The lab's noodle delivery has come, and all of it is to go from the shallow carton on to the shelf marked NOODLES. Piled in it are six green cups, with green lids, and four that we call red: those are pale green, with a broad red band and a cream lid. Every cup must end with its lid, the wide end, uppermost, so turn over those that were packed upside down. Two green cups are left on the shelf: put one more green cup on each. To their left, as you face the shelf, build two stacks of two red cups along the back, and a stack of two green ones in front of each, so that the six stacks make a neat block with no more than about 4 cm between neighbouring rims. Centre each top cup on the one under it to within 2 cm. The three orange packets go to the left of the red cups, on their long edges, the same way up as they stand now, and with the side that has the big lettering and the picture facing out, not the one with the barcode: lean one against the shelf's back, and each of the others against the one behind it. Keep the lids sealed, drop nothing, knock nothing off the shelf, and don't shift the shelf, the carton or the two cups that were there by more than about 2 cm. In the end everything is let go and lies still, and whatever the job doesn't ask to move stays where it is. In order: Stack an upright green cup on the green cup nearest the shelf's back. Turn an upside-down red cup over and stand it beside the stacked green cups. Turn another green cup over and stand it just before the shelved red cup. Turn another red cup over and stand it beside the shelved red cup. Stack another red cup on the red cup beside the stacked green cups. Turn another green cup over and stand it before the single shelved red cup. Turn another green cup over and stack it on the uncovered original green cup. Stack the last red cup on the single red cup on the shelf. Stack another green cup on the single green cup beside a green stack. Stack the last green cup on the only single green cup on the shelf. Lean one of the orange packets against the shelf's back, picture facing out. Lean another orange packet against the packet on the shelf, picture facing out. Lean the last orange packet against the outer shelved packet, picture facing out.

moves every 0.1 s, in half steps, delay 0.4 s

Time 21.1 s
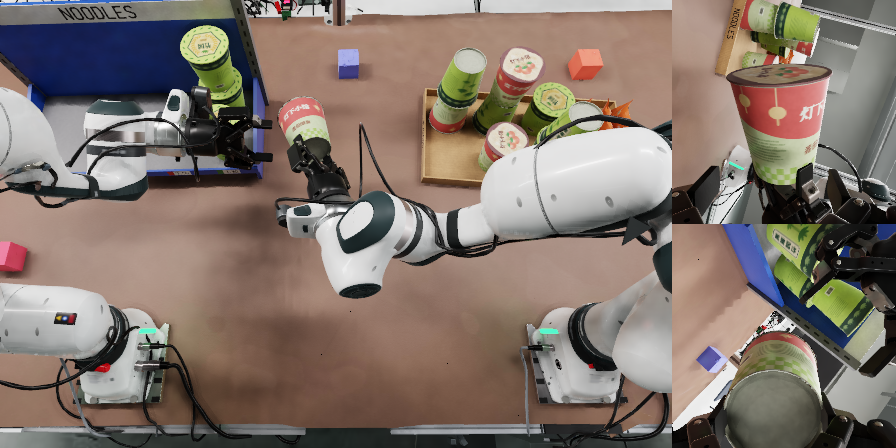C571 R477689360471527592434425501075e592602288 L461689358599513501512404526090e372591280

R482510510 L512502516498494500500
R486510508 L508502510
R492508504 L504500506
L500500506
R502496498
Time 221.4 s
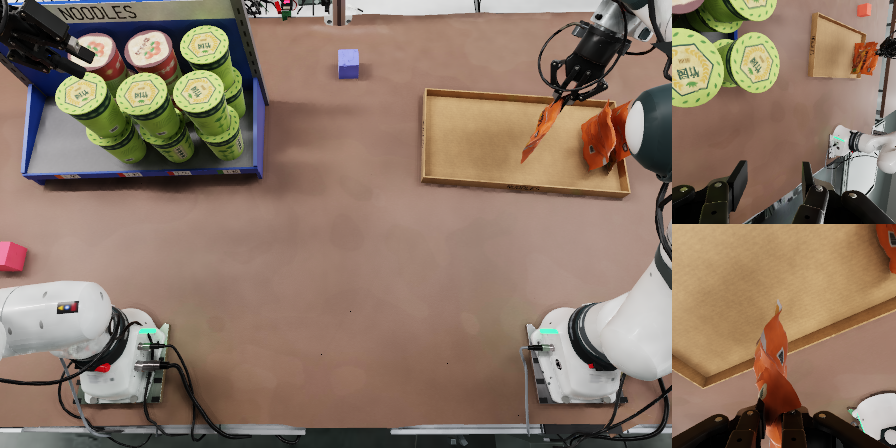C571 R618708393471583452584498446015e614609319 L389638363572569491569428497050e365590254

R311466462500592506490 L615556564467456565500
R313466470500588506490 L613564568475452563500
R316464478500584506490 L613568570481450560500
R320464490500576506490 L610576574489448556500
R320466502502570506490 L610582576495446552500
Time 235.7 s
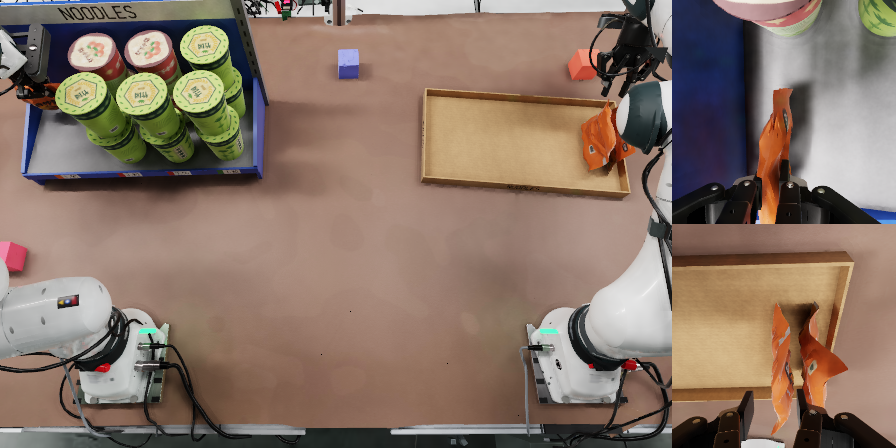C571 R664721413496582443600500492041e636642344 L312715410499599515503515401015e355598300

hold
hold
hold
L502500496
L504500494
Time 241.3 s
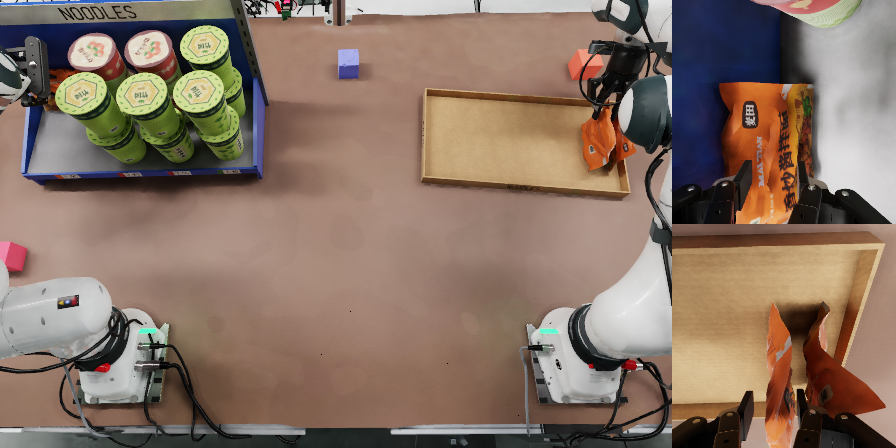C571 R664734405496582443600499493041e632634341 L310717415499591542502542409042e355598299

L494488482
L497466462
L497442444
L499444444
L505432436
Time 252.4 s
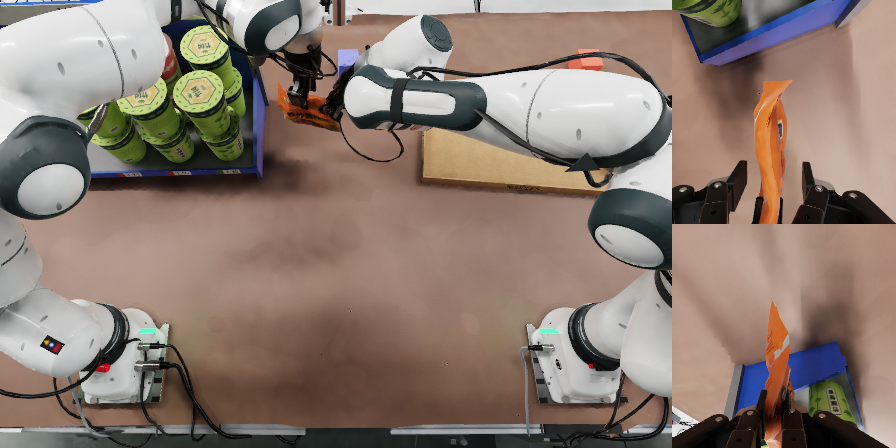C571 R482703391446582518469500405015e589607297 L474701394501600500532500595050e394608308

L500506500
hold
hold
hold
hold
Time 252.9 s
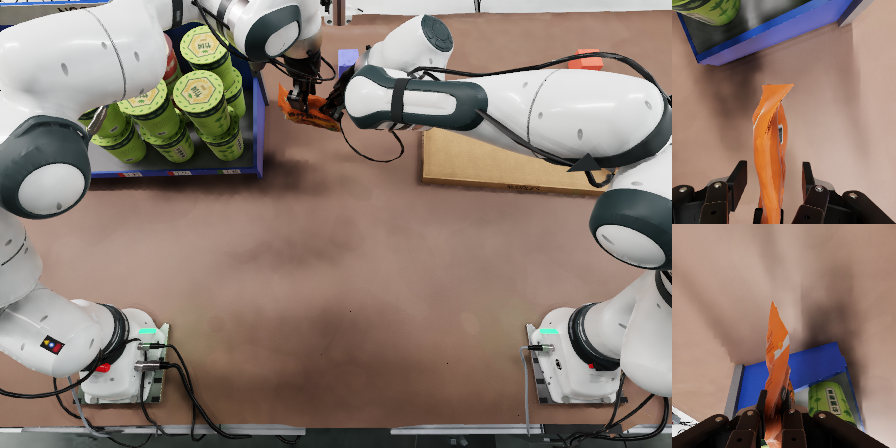C571 R482703391446582518469500405015e589607297 L474704394501600500532499595050e394608308

hold
L500502500500500500460
L500502500500500500460
L500502500500500500460
L500500500500500500466
R496500498 L500498504500500500482
R494500496 L498498504500500500485
R494500496 L498498504500500500485
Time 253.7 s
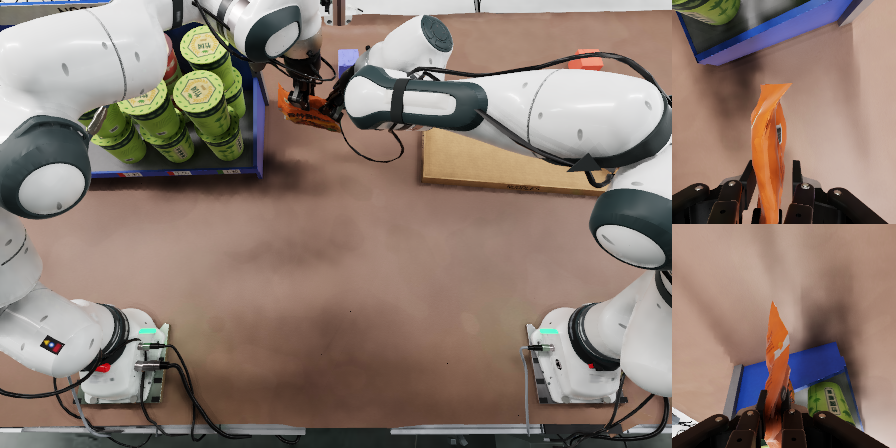C571 R482703391446582518469500405015e589607297 L474704394501600500532500595026e394608308

R494500496 L498498504500500500485
R496500496500500500536 L498498504
R496500496500500500536 L498498504
R496500496500500500536 L498498504
R498502500500500500525 L500498502
R518486502500502500513 L486496504
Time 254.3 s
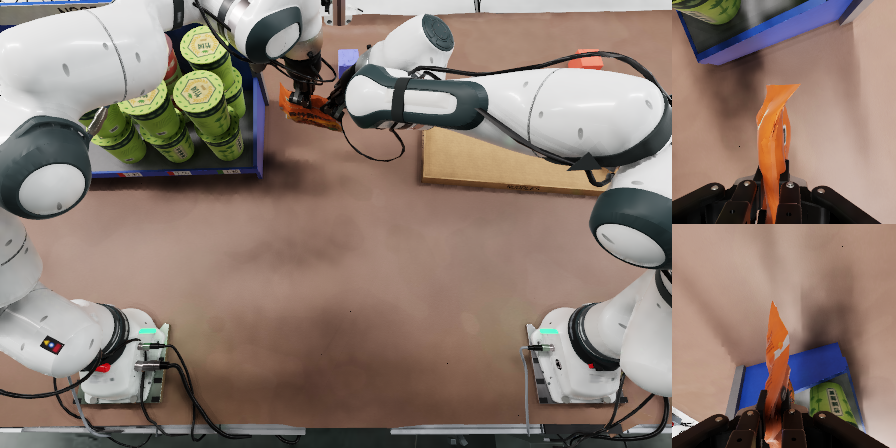C571 R482703391446582518468500405015e590607298 L474704394501600500532500595015e394608308

R534468505 L472494505
R556452501500500500500 L454484497
R578444496498496498500 L442474483500498500490
R606458498498486498500 L445454447
R626476503498478498500 L452438413500496500490
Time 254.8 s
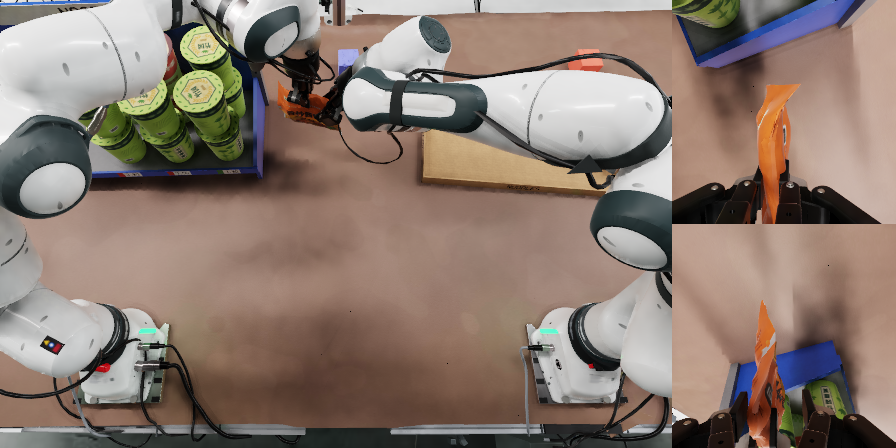C571 R481702389445582518469500405050e590606297 L473705395501600500532500595015e394608308

R654500511500464498500 L455416371500494498490
R672516518500452500500 L453402343500492498490
R682522520500442502500 L448392323500490500490
R684520524500436506500 L440390313500486500490
R680518524500430508500 L424398320502484502490
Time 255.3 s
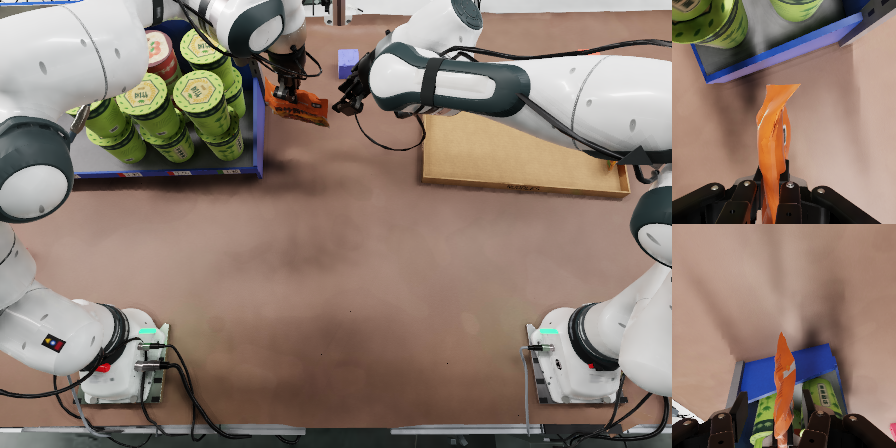C571 R493694390445583513476500403050e599601295 L466700393500600501531499595015e390604303

R674516524500426508500 L409408334502484500490
R667516529502422508500 L383424354502482500490
R665522539504418504500 L365436367500482500490
R665532549504416502490 L338450389500480500490
R665542557504416500490 L322458406500480498490
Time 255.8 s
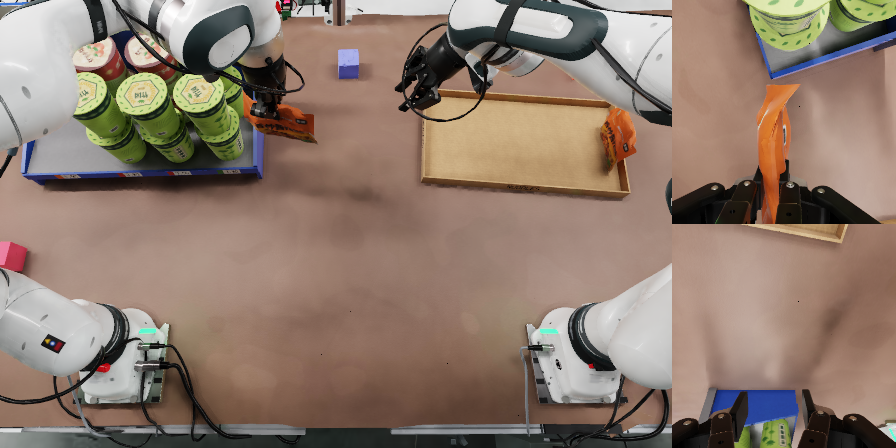C571 R529698392446583489516498401050e610598298 L459680368501600502528498596015e379592278

R667548561502416500490 L312470424502484496490
R669550562502416500500 L307478434502484496490
R671548562502416500500 L309488444502486496490
R671544560502418500500 L311494452502486496490
R671540560500424502500 L311500464502486498490
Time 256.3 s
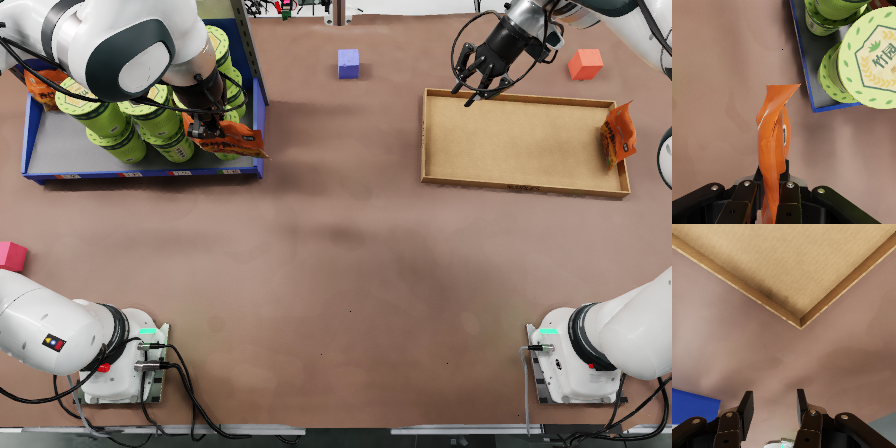C571 R563698393456582463563499423041e614602308 L434667350499600503519497598015e365591251

R673538558500428502500e524582587 L308504474504488500490
R675538556500436502500 L304506480504488502490e486542426
R673540554500442504500 L306508482504488504490e491536440
R671538550500460506500 L310508484502488504490
R671538548498476506500 L312510486502490504490
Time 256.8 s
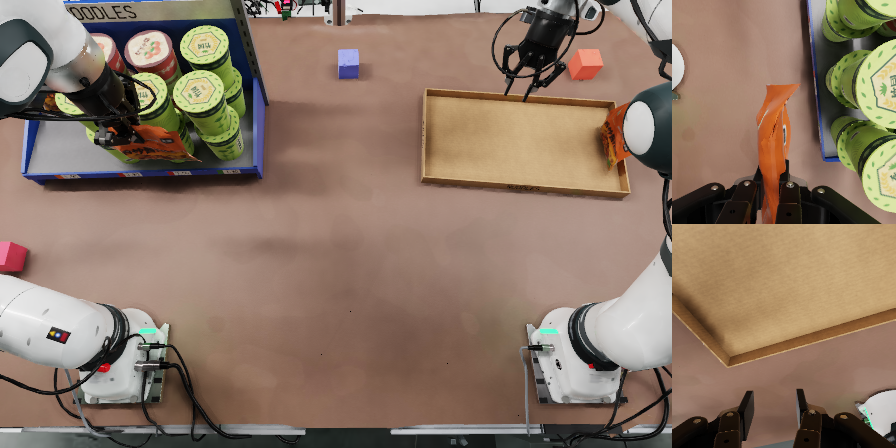C571 R594704399478582448591499459040e615613323 L402663345502600504511496599015e357597231

R673538546498488506500 L314512492502490504490
R677540546498492504500 L316514496502490504490
R675540546500492504500 L320518510502492504490
R669542546500492502500 L323522526502492504490e513472546
R649540543500492502500 L331532549500494506490e508456582
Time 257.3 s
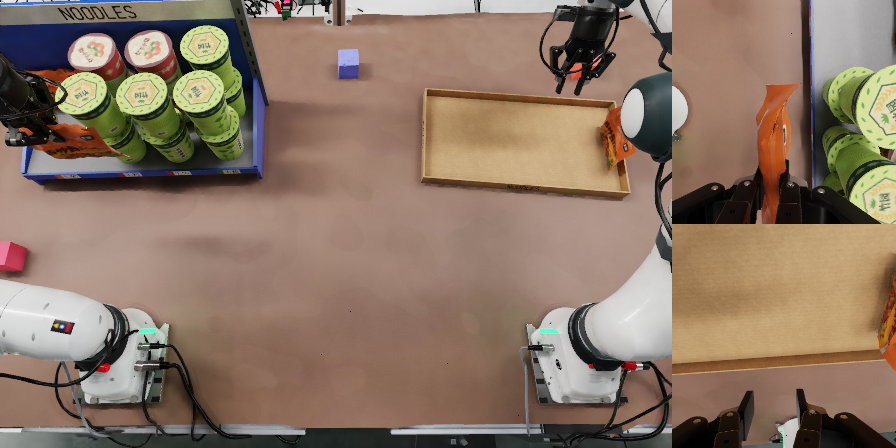C571 R631708405495582444599498488040e623622333 L362664345503600506502494600015e356602222

R631538541498490502500 L335542565496496508490
R605544532498490502500 L354558583492498508490
R587550526498490502500 L374568597490500508490
R558558511500490502500 L406578612490500508490
R538562499500490502500e508522508 L435584623492502506490
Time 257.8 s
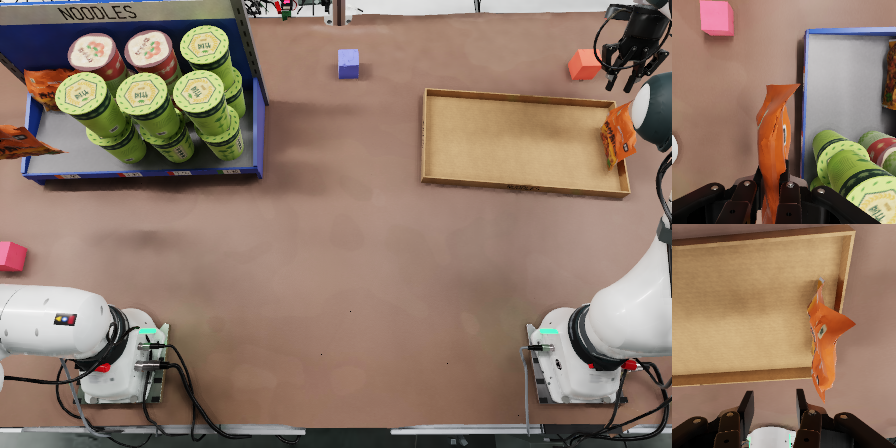C571 R663712410493582444599499487040e636633340 L329668348505599511497489599015e356600226

R520548496500490500500 L473594639494502504490
R510534498500490502500 L497602650
R504524500502490502500 L507606652
R504518504502490502500 L509606650
R504516502502492502500 L505596634
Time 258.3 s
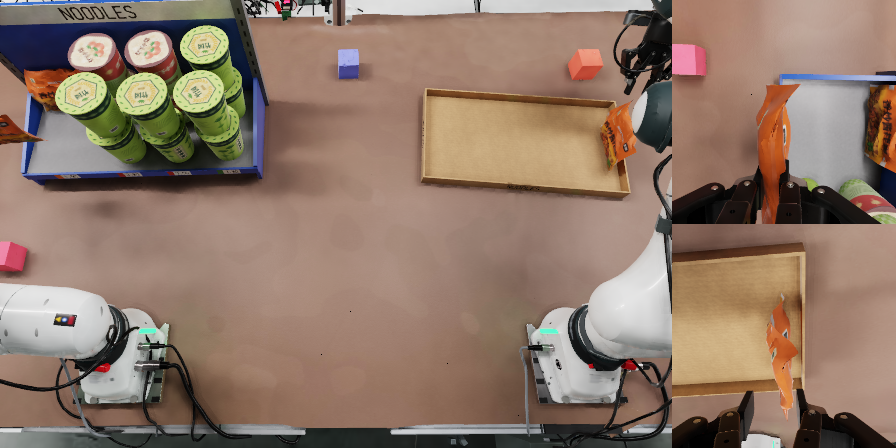C571 R676717411493582443599499487040e643643344 L309680362501600509496491600015e354592247

R504514500502492504500 L502584618
R504514500500494502500 L500570596
R504508498 L502558580
R502504500 L505548562
L507542550
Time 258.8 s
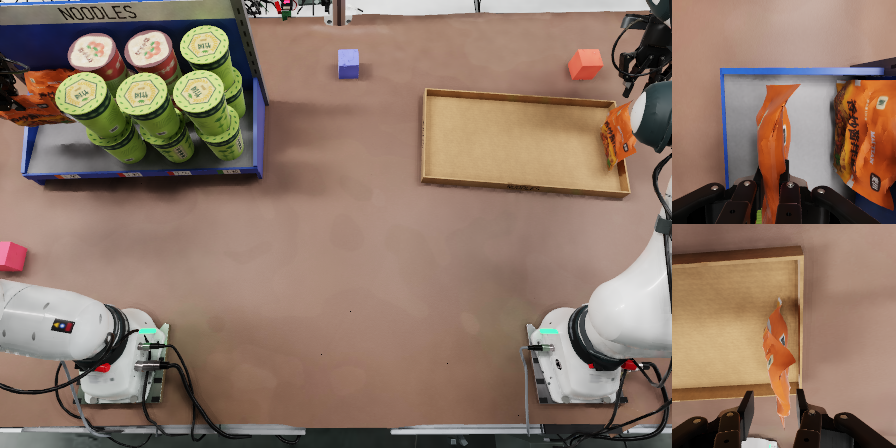C571 R676720411495582443599499489040e643643344 L310701390501600508497492600015e357592282

L507536540
L507534532
L505528526
L506526524
L506518518
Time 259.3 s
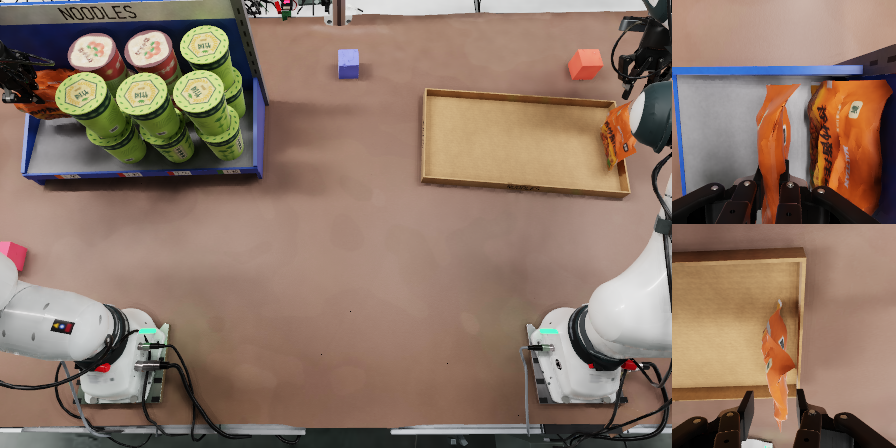C571 R677721411495582443600500491040e642643344 L309712401499600507498493600015e360598299

L506510514
L508506510
L508502510
L508502508
L510502508
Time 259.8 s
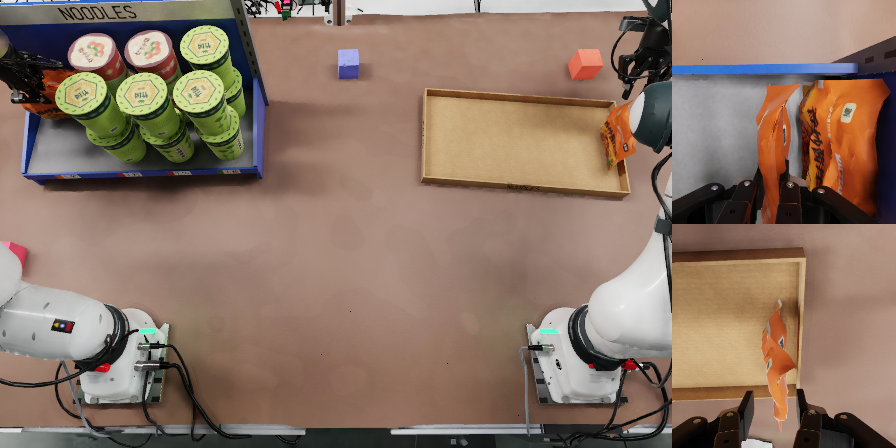C571 R677721411495582443600500491040e642643344 L309717405499600506498494600015e361600305

L508504506
L504502504
hold
hold
hold
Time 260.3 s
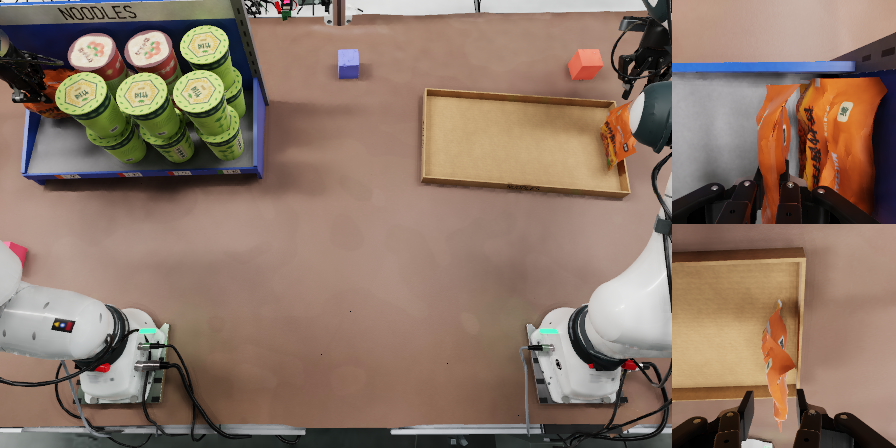C571 R677721411495582443600500491040e642643344 L309717406500600507497493600015e361601305

hold
hold
hold
hold
hold
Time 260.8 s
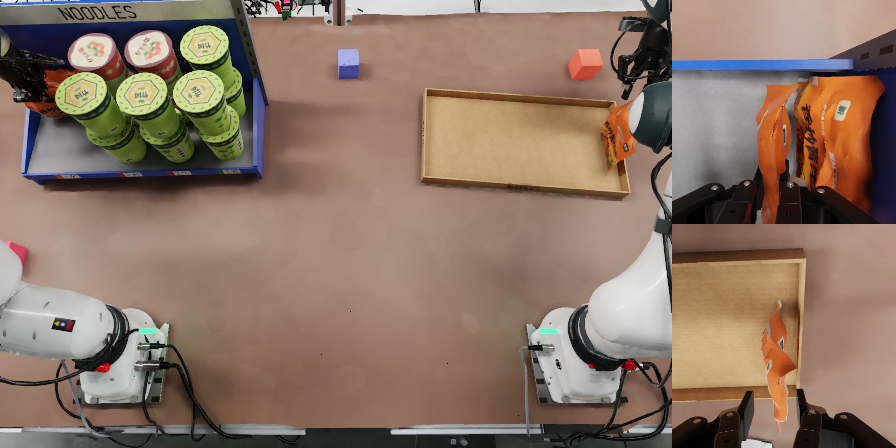C571 R677722411496582443600499492040e642643344 L310718406500600507497493600015e361601306

R500514488 L502500498498500500527
R500528478 L502500498498500500527
R499542468 L502500498500500500527
R497550460 L500500498500500500517
R493544454 L500502498500500500505
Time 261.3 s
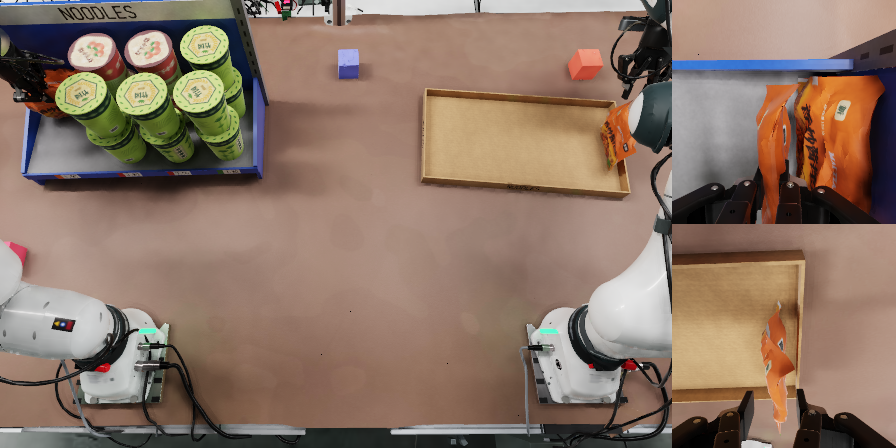C571 R677722412496582443600499492040e642643344 L310718406501600507497493600015e361601306

R487532452
R485518454 L500486498
R483510458 L500468498
R485500464 L500448496504498500500
R487492472 L500430494510498500500
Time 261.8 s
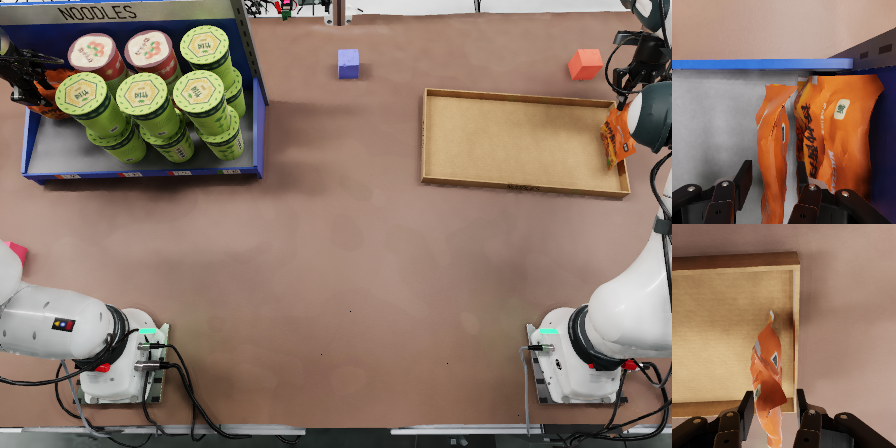C571 R679731409496582442600498491040e642643344 L310717406501600507497493600042e361601306

R488488476 L501430474518498500500
R488486480 L501436454522498502500
R488488482 L503458430528498503500
R490488482 L508478412532500505500
R490490480 L514496402532502505500
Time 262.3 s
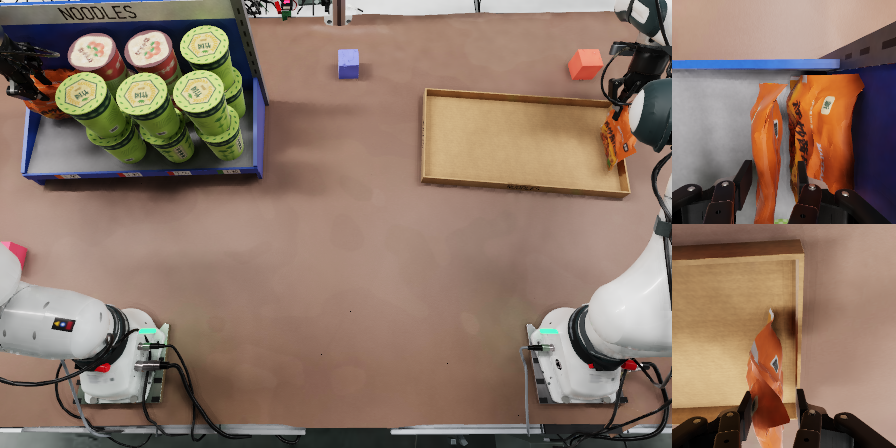C571 R678735405495581442600499490040e640639343 L310712408501599510497490599042e360600303

R492494476 L518504398534504505500
R496502476 L522522416530504503500
R500512478 L521536434528504503500
R502514486 L523552460520504500500
R502512494 L520564482512502500500
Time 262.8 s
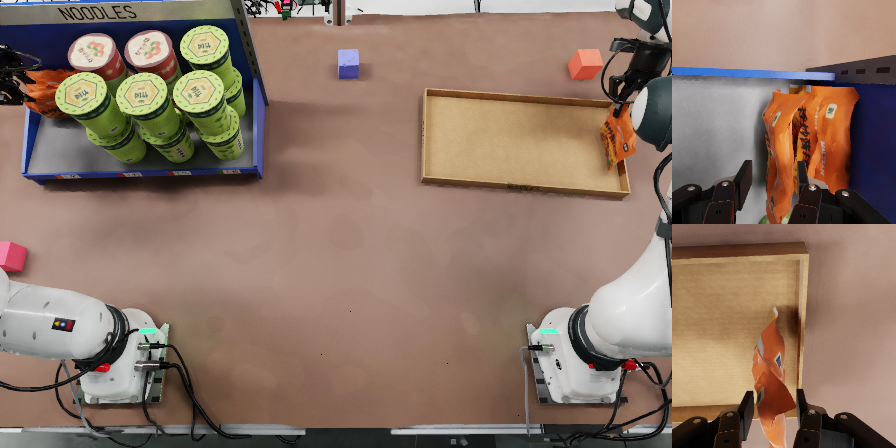C571 R677733406496583444600499492040e639637342 L307706401500596527495473596042e358594288

R502506502 L518554512506502502500
R502502506 L507544536
R502500508 L499528558
R502500508 L492516574
R502500508 L488508580
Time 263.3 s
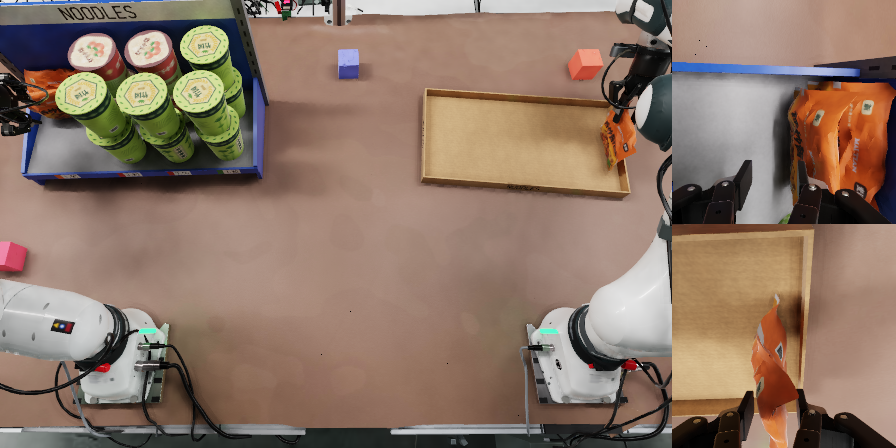C571 R676734402495582443600500491040e638634340 L309713392501592540496460592042e357592280

R502500508 L492506580
R502502506 L495508570
R502502504 L497506560
R502504502 L497506550
R502506500 L497504542
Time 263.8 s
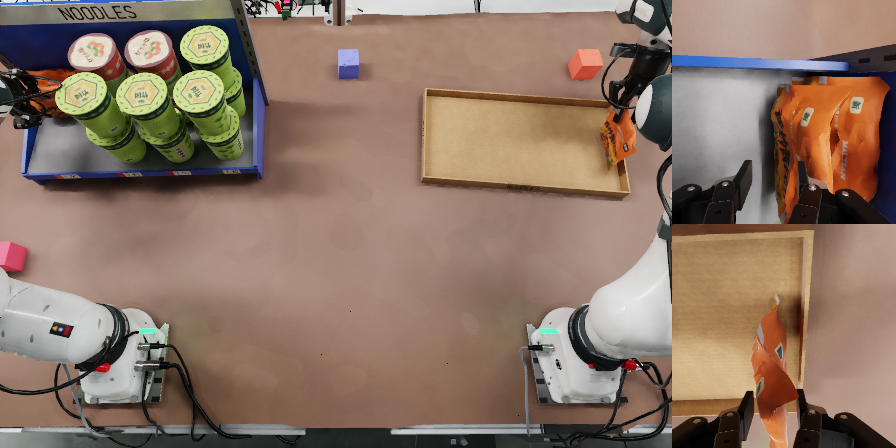C571 R676733402495582443600500491040e638634340 L310717401500591541496459591042e360594290

R502504500 L497504528
R500504498 L498502520
L498500516
L498500516
R500496498 L498500516
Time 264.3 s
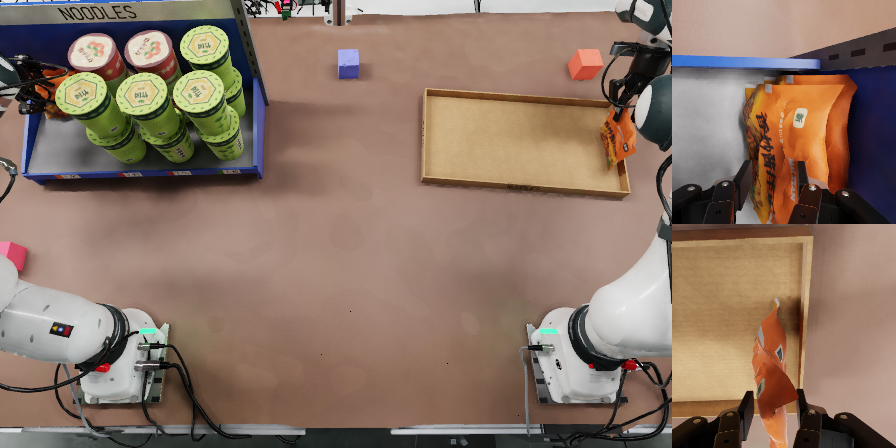C571 R677733403496582443600499492040e638634341 L310718410499592540497460592042e362597299

R500496500 L498500516
L498490498
L498482482
L499458464
L501436444
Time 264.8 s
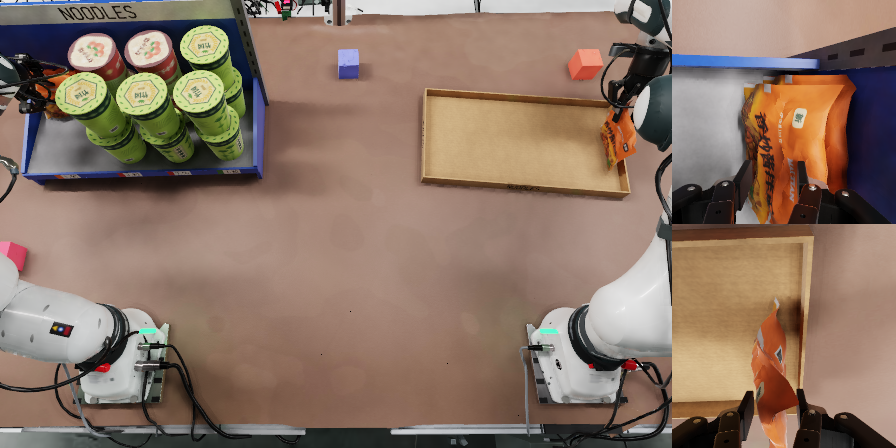C571 R677734403496582443600499492040e638635341 L310718410500592540497460592042e362597299

L503438444
L513430438
L521436434
L525442437
L525448441
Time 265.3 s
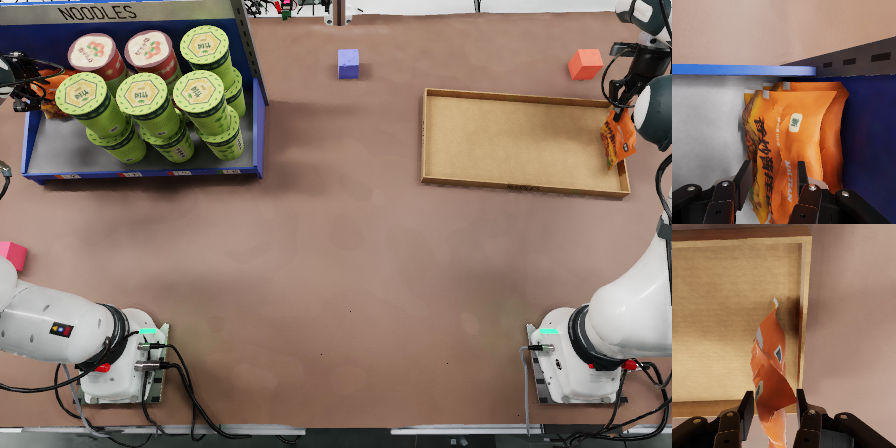C571 R677734403496582443600499491040e639635341 L308714409498592540498460592042e361596296

L525468449
L521476452
L519482456
L515484458
L513482458
